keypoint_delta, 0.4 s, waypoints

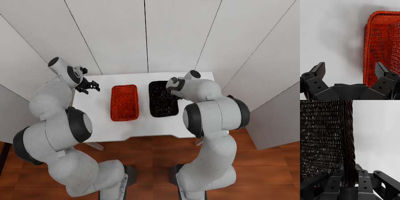R 173 1048 524, -24 97 -2, 97 24 7, 10. L -414 900 517, 27 96 1, 96 -27 8, 85. Camera 1117, -2 90 44, 100 2 0

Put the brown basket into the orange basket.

R470398497510503500491498499 L499500499505498501496501501
